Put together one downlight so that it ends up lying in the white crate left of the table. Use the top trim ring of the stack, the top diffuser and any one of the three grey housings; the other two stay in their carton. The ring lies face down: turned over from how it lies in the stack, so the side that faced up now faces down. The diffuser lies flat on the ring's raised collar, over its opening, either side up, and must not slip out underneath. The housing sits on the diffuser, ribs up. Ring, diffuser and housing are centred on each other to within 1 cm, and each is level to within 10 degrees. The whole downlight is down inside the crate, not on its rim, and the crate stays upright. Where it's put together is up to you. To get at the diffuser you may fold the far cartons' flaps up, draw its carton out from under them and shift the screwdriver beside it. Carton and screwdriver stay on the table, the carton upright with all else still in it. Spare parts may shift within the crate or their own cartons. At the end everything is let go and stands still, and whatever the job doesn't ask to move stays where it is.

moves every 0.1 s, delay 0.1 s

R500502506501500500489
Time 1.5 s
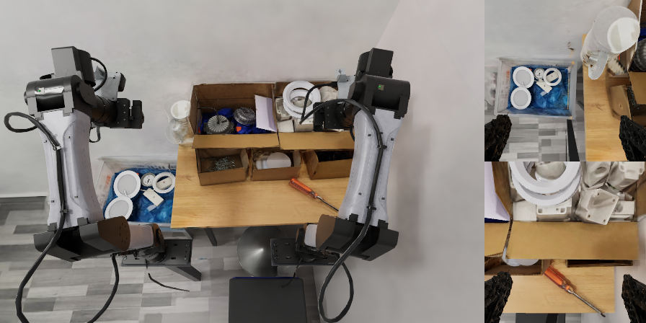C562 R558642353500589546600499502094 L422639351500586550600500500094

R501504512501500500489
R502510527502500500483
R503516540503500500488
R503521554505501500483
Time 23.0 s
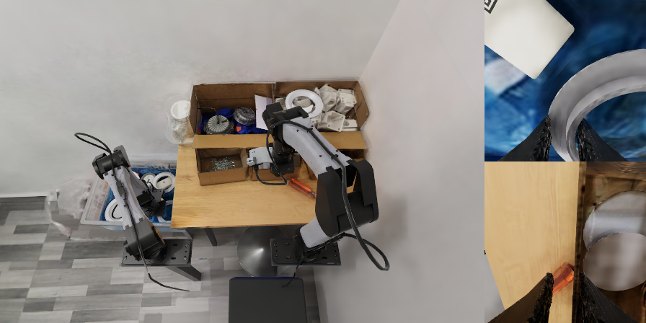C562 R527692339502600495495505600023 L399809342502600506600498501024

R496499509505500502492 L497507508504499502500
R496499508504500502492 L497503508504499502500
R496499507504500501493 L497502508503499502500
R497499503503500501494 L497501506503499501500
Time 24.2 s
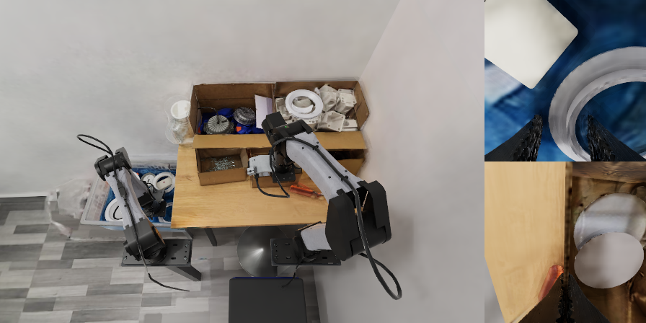C562 R526692334501600505491495600003 L399812342502600507600498501040

R504498452494500501500 L499493504
R504498455494501500500 L499480503
R504498458494502500500 L498468505
R504498466494502500500 L496446508503500502500
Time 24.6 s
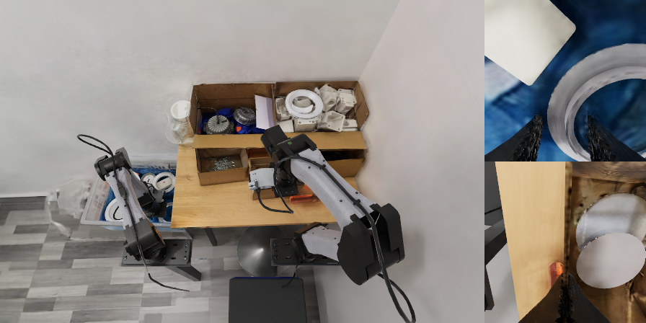C562 R527692323501600505489495599004 L400811340502600506600498501040

R504499472494502500500 L490429518505500503500
R503499479495503501500 L488414522506500503500
R503499483495503501500 L490408519504499503500
R503499484495503501527 L497406511
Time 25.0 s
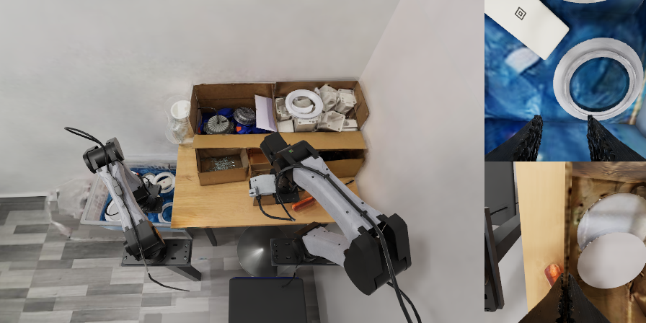C562 R527692319501600505488496599003 L399791342501600508600499501040

R502499485495503501527 L504407503
R500498488496502501522 L512408497496500498500
R498497493498502502507 L516408495494499498500
R497491496499502503500 L519408492493499498500
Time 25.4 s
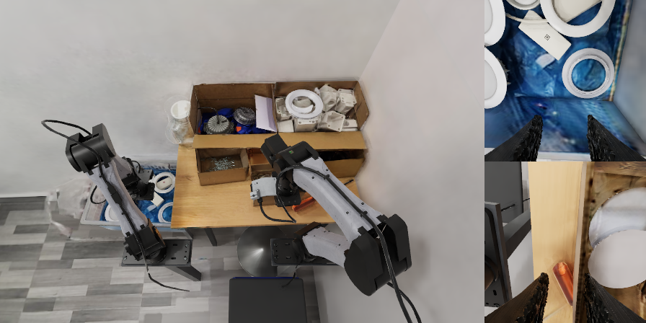C562 R529692316503600500489500599034 L398761347499599512600501500040

R497486497500502503500 L521410487491498497500
R498475499500504503500 L523411482489498496500
R498464503502506504500 L522411481488498496500
R505460506503515505500 L521408485490499497505
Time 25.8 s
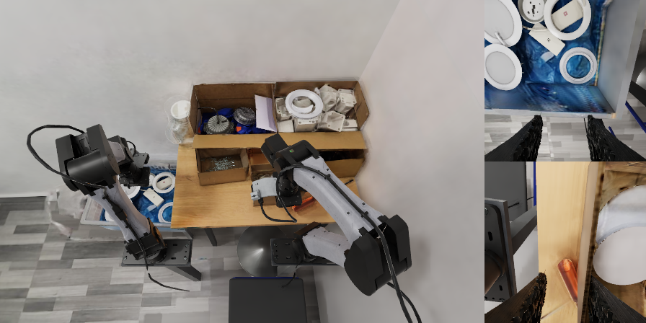C562 R529691315504600498489502599036 L402736348499599510600501499040

R513462504502523505500 L521406484491500498505
R524471501502535505500 L525407479492507498505
R529476500503542506500 L528408475493514498500
R533481500505548506500 L534412471495525498500
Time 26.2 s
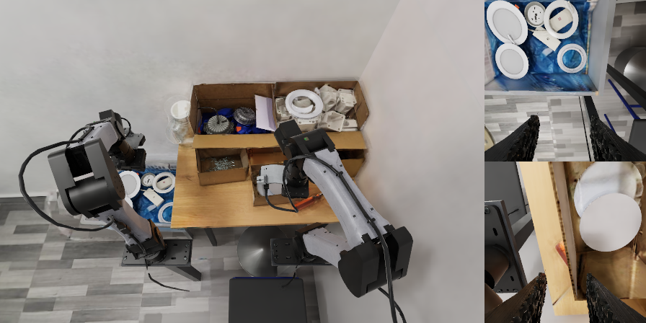C562 R535681318502600501513499599036 L407705350499600507600501494046

R533482502507550507500 L538414469497535498500
R532483505508550507496 L546427467498544497505
R532482507509551507500 L551438468499549497505
R532482509509551506500 L560457469500553495505
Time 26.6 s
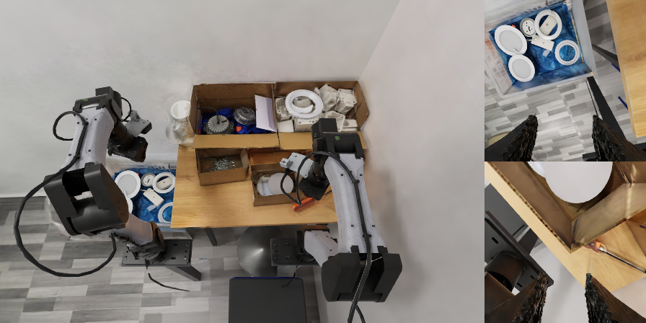C562 R548679318500600503562498578034 L416680346500600507592503461050

R532482510510551505500 L565470472501555494500
R533482511510551505500 L567479475502556494500
R534483513510551505500 L568483478503556494500
R532484514510547504500 L567485480504555493500
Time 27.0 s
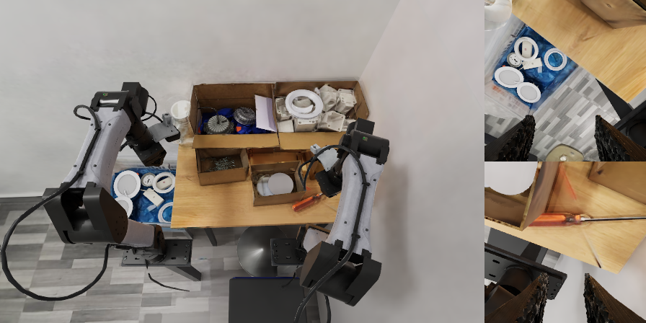C562 R561676319500600507593497535033 L435673340505600504557500418053

R530485516510543503500 L566485482505554493500
R524486517510534501500 L566484483505554492505
R520487518511527500500 L566483484505554492505
R513488517510517499500 L566485484504554492505
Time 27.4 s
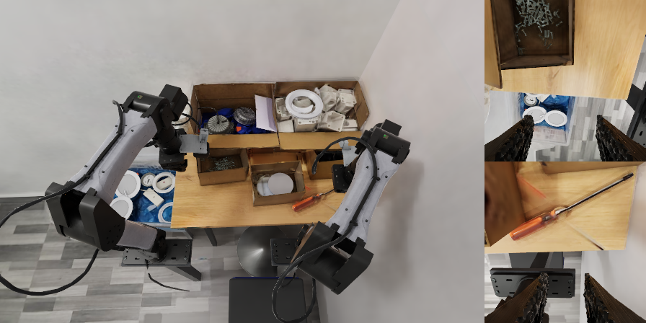C562 R569675318500600507600500496033 L456671337510599503502502400056

R510488516510510498500 L565489484502554494500
R508489516509506498500 L565491484501554494500
R508489516509505498500 L565491485502554494500
R508489516509504498500 L566495484502552495500
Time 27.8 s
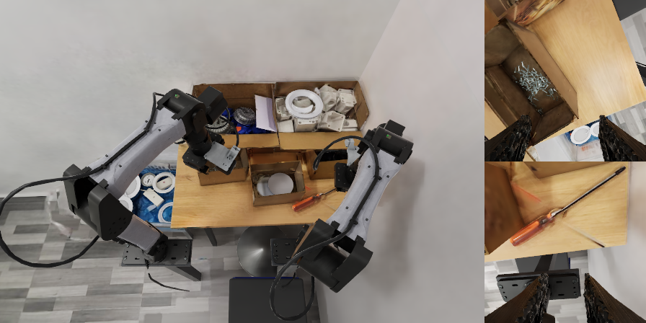C562 R570674318500600508599501487033 L477669334514599499448506415059

R508489516509504497500 L567499483503551496500
R508489515509504497500 L571507483504547498500
R508489515509503497500 L573514485506543499500
R508489515509503497500 L567519491507535499500
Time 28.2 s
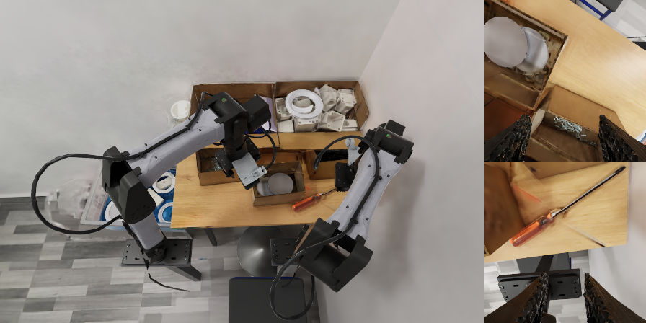C562 R570675319500600508599501486033 L500672330511599494412507453059

R508489515509503497500 L560521498509528499500
R508489515509503497500 L544517505508518498500
R508489515509503497500 L534512508506512498500
R508489515509503497500 L522506508504507498500
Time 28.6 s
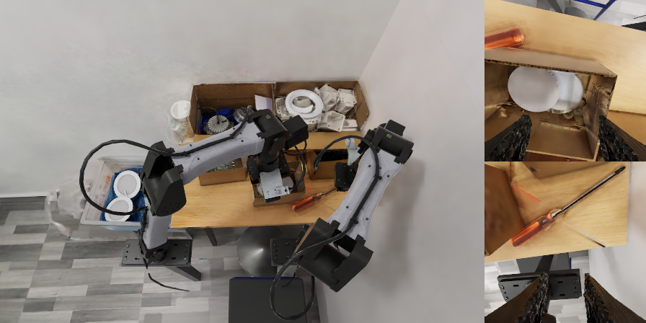C562 R570674319500600508599501486033 L517681327507600495402506479059

R507490513508503497500 L516501506503504498500
R504494509506502498500 L510498503502503498500
R502496505503501499500 L507496501502502497500
R501497503 L506496500502502497500
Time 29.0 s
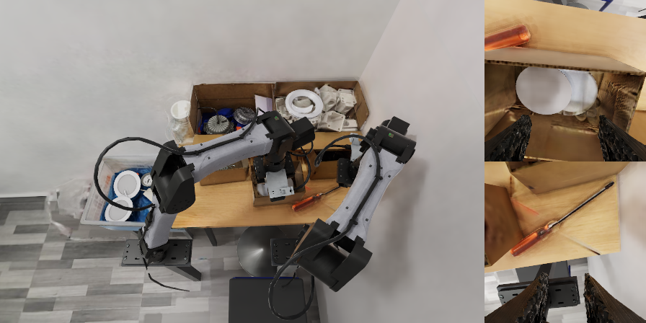C562 R572672322502599514599500484033 L521683329507600497402506483059

R501498502 L505496500502502498500
R500498502 L504496499
R500498501 L504496499
R500498501 L504496499
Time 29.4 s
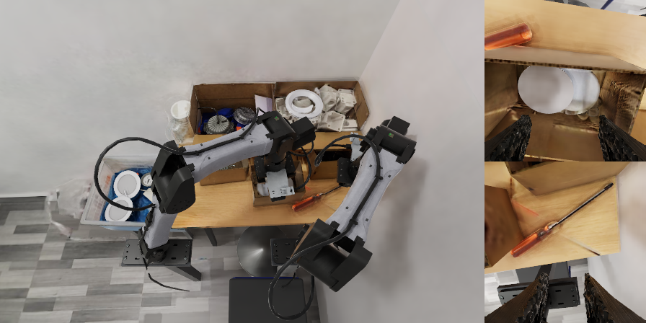C562 R572672322502599514599500484033 L521683330508600497402507483059

R500498502 L503496499
R500498501 L503496499
R500498501 L504496499
R500498501 L504496499
R500498502 L504496499
R500498501 L504496499
R500498501 L503496499
R500498501 L503496499
R500498501 L503496500
R500498501 L503496500
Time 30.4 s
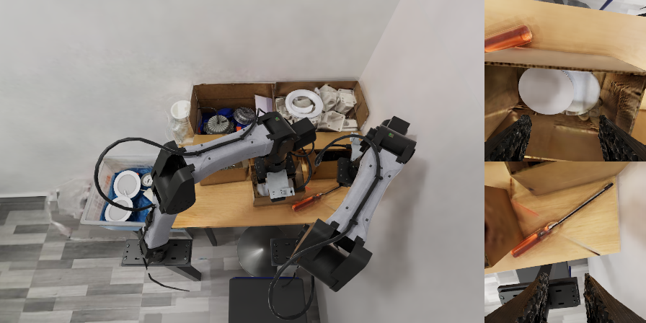C562 R572672322502599515599500483033 L522683329508600498402507484060

R500498501 L503496501
L503496501
L502496501
L502497500
L502497500
L502497500
L502497500
L502497500
L502497501
L501497501
L501497501
L509504505
L517511509
L526520514
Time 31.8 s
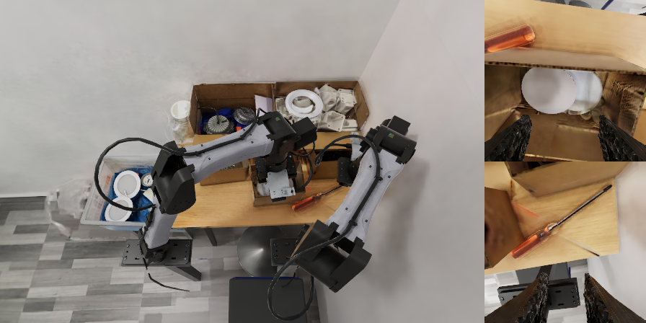C562 R572672322503599515599500483033 L523683330509600498402508485060

L529530516500500499500
L524534513499500501500
L518534509499500502500
L511529505498500503500
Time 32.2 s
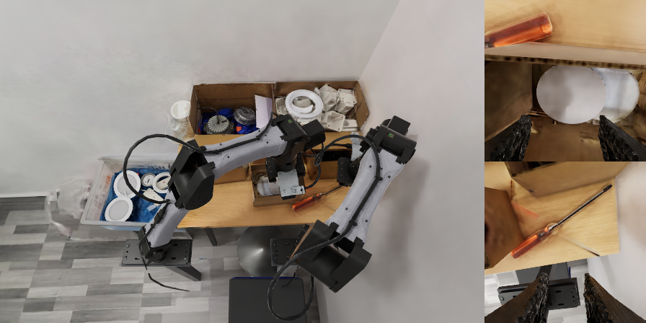C562 R572672322503599515599500483033 L531692334508600498401508485060

L505526502498500504500
L501524500497500504500
L499523500497500505500
L499522499497500504500
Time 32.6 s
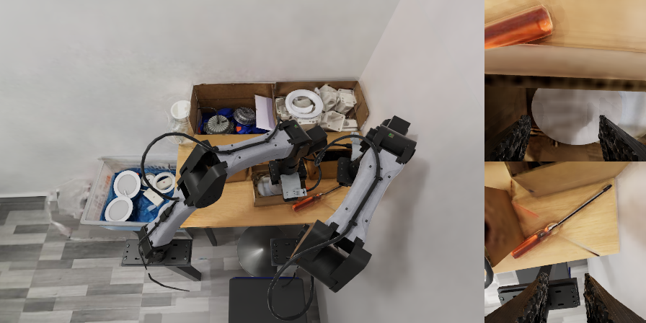C562 R572672322503599515599500483033 L532699335504600496401503485060

L499521499497500504500
L499515499498500503500
L499514499498500503500
L499514499498499503500
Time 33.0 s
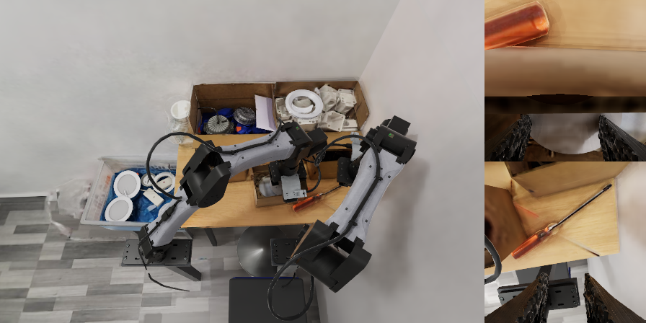C562 R572672322503599515599500483033 L532701335502600495401502485060

L499514499498499503500
L498515499498500503500
L498515499498500503500
L498515498498500503500
L498514498498499503500
L498514498498499503500
L498514498498500503500
L498515499498499503500
L498515499498499503500
L498514498498500503500
L498514499498500503500
L498514498498500503500
L498514499498499503500
L498514499498499503500
L498514498498500503500
L498514498498499503500
L498514499498499503500
L498515498498500503500
L498514498498500503500
L498514499498499503500
L498515498498499503500
L498514498498500503500
L498514498498500503527
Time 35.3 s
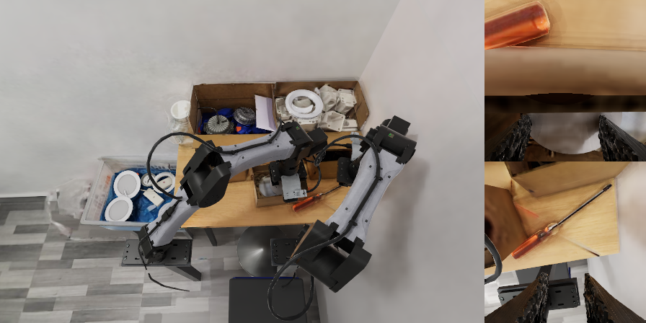C562 R572672322503599515599500483033 L532701335502600495401502485060

L498514498498499503527
L499515498498499503515
L499515498498499502500
L499515498498499502500
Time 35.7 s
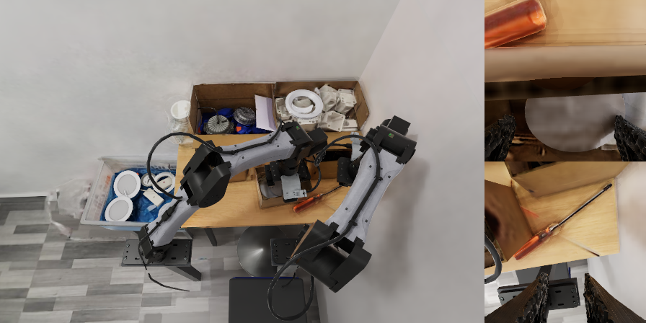C562 R572672322503599515599500483033 L532701335502600495401501485086

L499515498498499502500
L500502499500499500500
L502490500501499497500
L502479500502499494500
L503468501504499492500
L499468501503499493500
L493469501502498495500
L488475500500498498500
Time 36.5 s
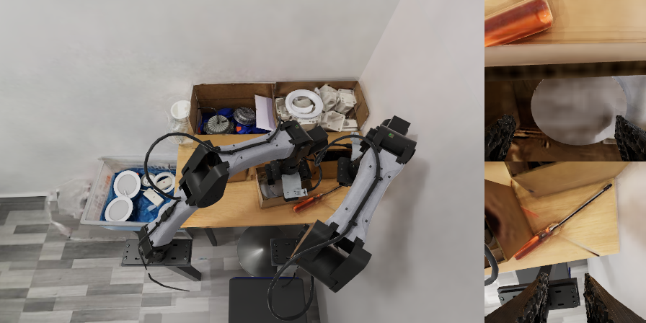C562 R572672322503599515599500483033 L533699335505600497401504485086

L484481499499497501500
L486487497498498502500
L487490497498498502500
L487489497498498502500
L487489497498498502500
L487489497498498502500
L487489497498498502500
L487489497498498502500
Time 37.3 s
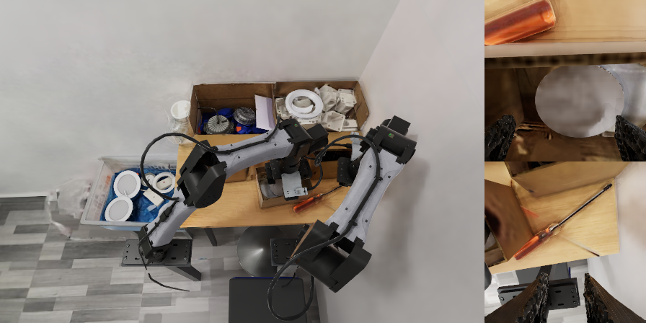C562 R572672322503599515599500483033 L533697335506600497401505485086

L489490497
L492490498
L495491499
L497494498
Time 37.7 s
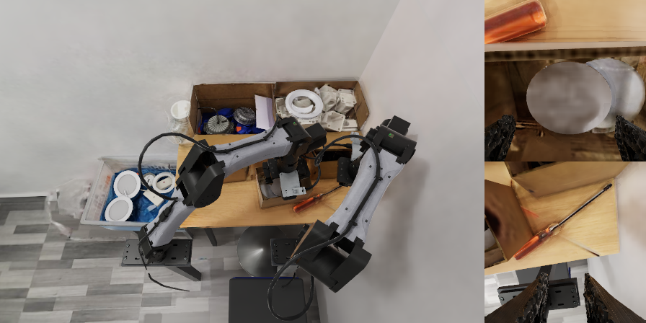C562 R572672322503599515599500483032 L531696335504600496401503485086

L497495499
L498495499
L498495499
L498495499
L498495499
L498495499
L498495499
L499497499
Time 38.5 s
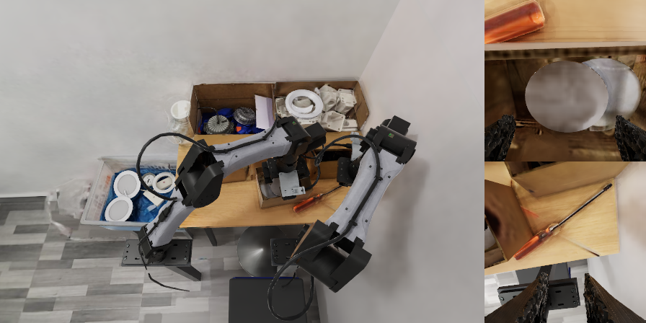C562 R572672322503599515599500483032 L530695335504600496401503484086

hold
hold
hold
L505511500499500500507
L509522501499501501507
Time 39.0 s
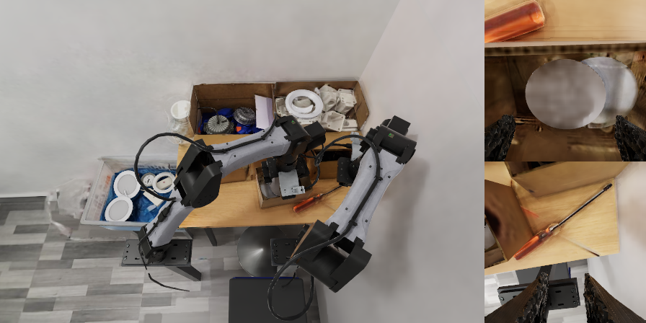C562 R572672322503599515599500483032 L530695335504600496401503484088

L510525501
L510528500499501502500
L511530500
L510531499498501503500
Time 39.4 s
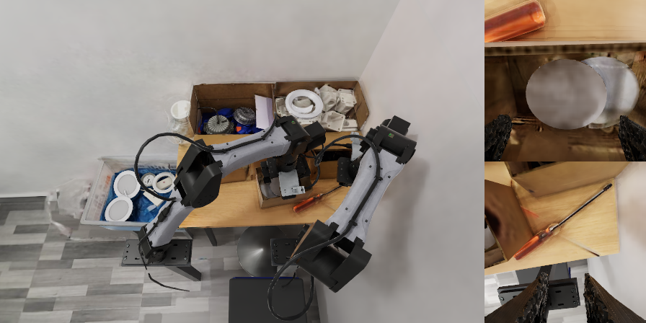C562 R572672322503599515599500483032 L530695335504600496401504484093

L509529500
L509526500
L506514500
L502505499
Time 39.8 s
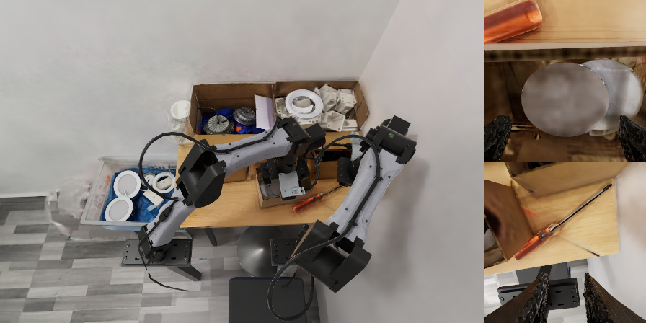C562 R572672322503599515599500483032 L530697335503600495401502484093

L503506499
L503506498
L504506498
L504506498
L504506498
L504506498
L504506498
L504506498
L504506498
L504506498
L504506499
L503506500
L503506500
L503506500
L503506500
L503506500
L503505500
L502506500
L501506500
L501505499
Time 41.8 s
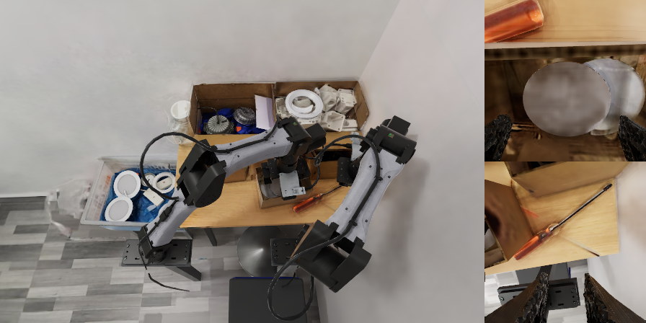C562 R572672322503599515599500483032 L531697335503600495401502484093

L501505499
L500505499
L500505499
L500505499
L500505499
L501505498
L501506497
L501511495498501503500
L501517494498501504500
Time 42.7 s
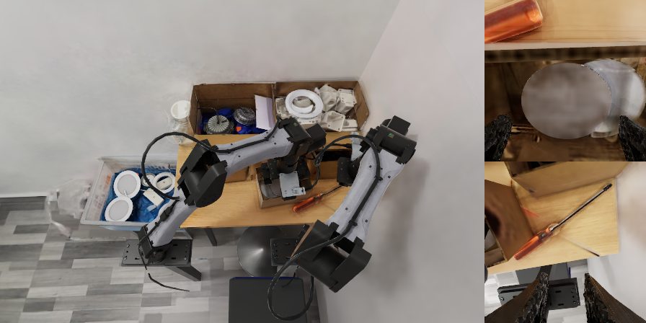C562 R572672322503599515599500483032 L531698335502600495401501484093

L500521494497501505500
L499521495497501505500
L498517496498501504500
L498520496497501504500
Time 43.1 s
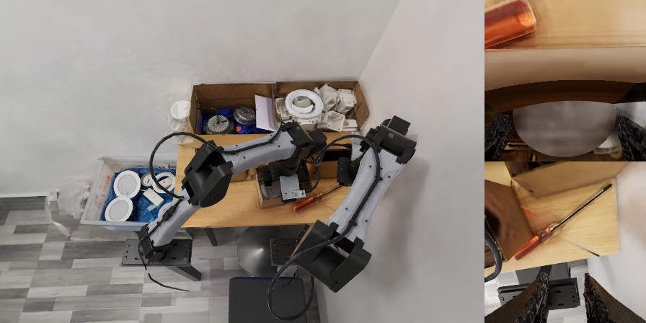C562 R572672322503599515599500483032 L531702334498600493401497485093

L498520496498500504500
L498519496498500504500
L499510497499500502500
L500502498500501500500
L500502497500501500495
L500503498500500500495
L501503498500500500492
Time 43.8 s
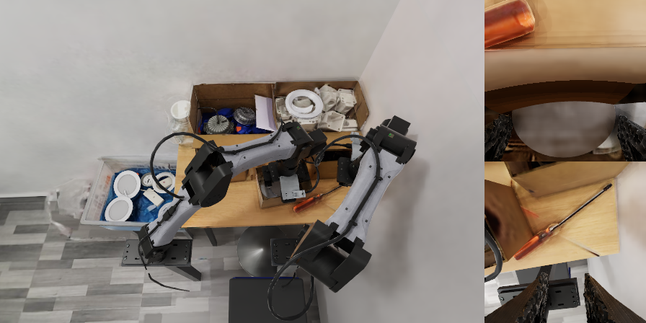C562 R572672322503599515599500483032 L530702334498600493401497485090

L501503498500500500492
L502503498500500500492
L502503498500501500495
L501503498500500500495
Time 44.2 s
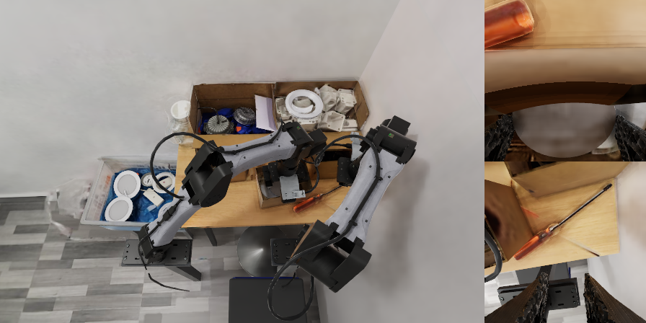C562 R572672322503599515599500483032 L530702334498600493401497485087

L502503498500500500506
L502503498
L502503498
L502503498
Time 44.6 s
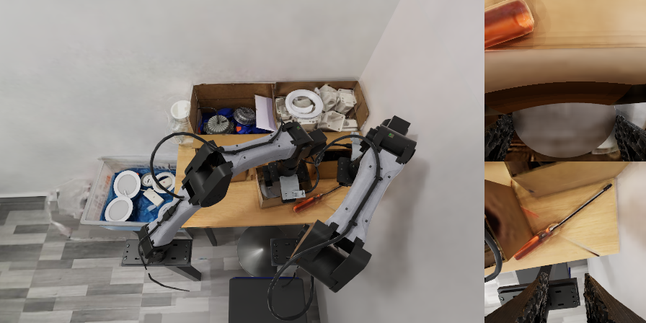C562 R572672322503599515599500483032 L530702334498600493401497485087

L502503498
L501503498
L501503498
L502503498
L502503498
L501503498
L502503498
L501503498
L501503498
L502503498
L502503498
L501503498
L502503498
L501503498
L502503498
L501503498
L502503498
L501503498
L501503498
L501503498
L502503498
L501498499500500499500
L501493501
L501482501502500496500
L502470501504500493500
L500452501506499489500
L499433501508499485500
L486422499508495485500
L473422497506492487500
L448439493500485494500
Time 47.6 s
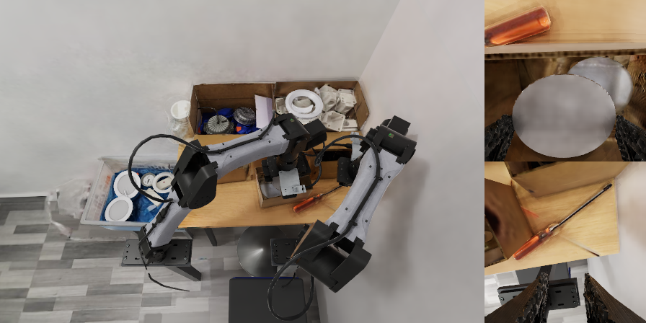C562 R572672322503599515599500483032 L530688334509600499402508484087

L429455490494480501500
L414468491490474505500
L410473490488470507500
L413478490489465505500
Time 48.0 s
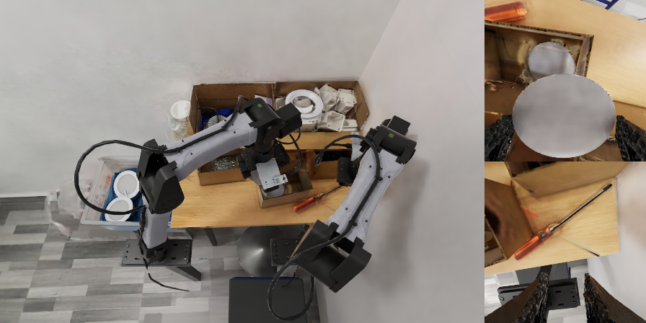C562 R572672322503599515599500483032 L510675332508600496407506464087

L417482491491460504500
L423487495494454502500
L428490499497449501500
L432493502499446500500
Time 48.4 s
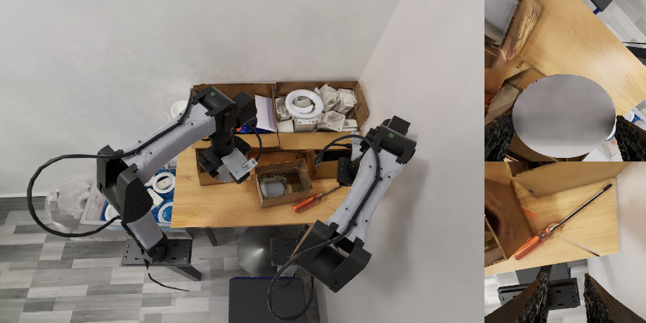C562 R572672322503599515599500483032 L483672333505599490430497429087

L434495503501445500500
L435495505502444500500
L436496507503444500500
L437497509503444501500
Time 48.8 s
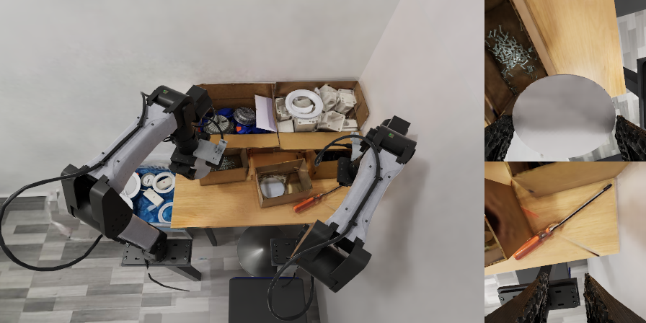C562 R572672322503599515599500483032 L461671334508599492480494402087

L437498509503445502500
L436498509504445503500
L435498509504445503500
L435502511505446504500
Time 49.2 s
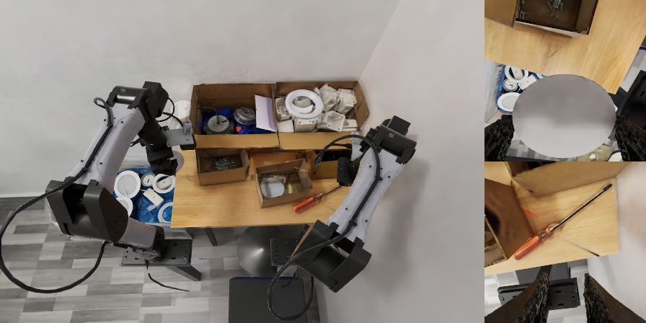C562 R572672322503599515599500483032 L441672337510599496539492408087

L436506512505446505500
L442521515505448506500
L447535518504448506500
L454557521503451506500
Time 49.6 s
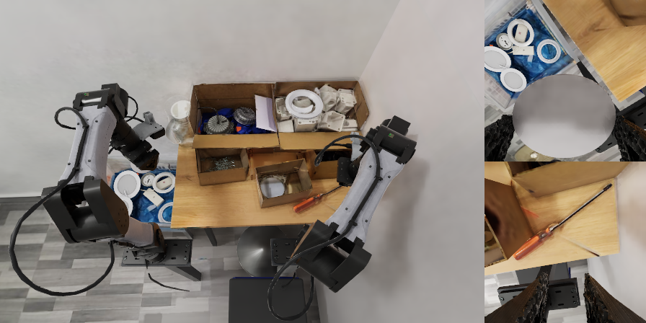C562 R572672322503599515599500483032 L423675339509600501582493443087

L458570525503453506500
L464580525505460506500
L467582526508467507500
L473583524510478508500
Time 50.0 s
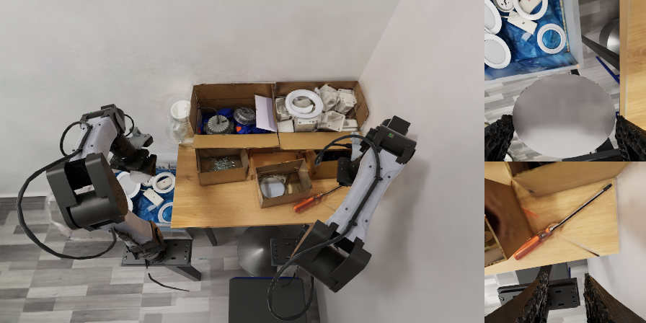C562 R572672322503599515599500483032 L415699341509600496598491484087

L476584523511486509500
L480584521512492509500
L481585520512495508500
L481585520512496508500
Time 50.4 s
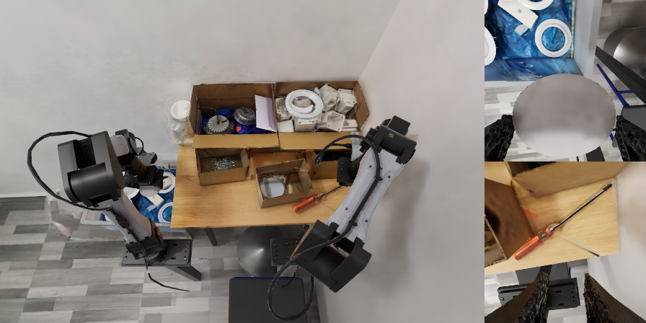C562 R572672322503599515599500483032 L414728340509599495600491498087

L481585521513497509500
L482585521513498509500
L482584521513498509500
L482581521513498509500
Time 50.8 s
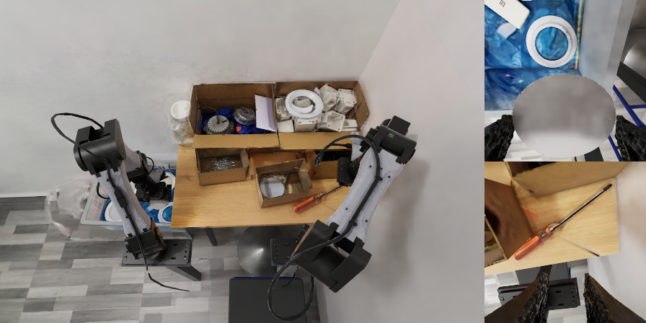C562 R572672322503599516599500483032 L415758338509599494600491499087

L480578525513498509500
L478569530514499510500
L479564528513499509500
L481553523511499508500
